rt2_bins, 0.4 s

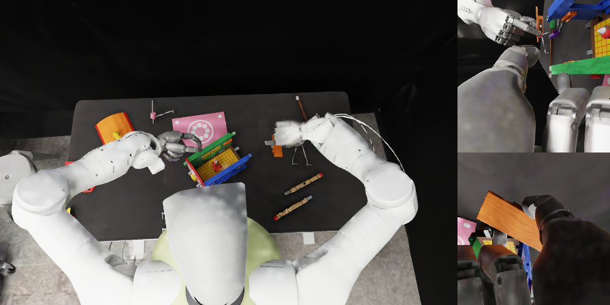R 477 -231 125, 24 11 -96, -23 -96 -17, 32, tips -42 -72 200, -39 -112 199, -20 -74 103, 1 -77 96, 20 -84 87. L 440 59 186, -28 -90 -32, 64 7 -76, 34, tips -47 71 200, -44 114 200, -20 74 102, 0 76 96, 18 82 86. Camera 58 -20 1217, 33 -2 -94, -3 -100 1

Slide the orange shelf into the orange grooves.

0 131 143 126 123 122 148 255 128 128 128 128 128 128 128 128 128 128 128 128 128 128 128 128 128 128 128 128 128 159 128 128 128 128 128 128 128 128 128 128 128 128 128 128 128
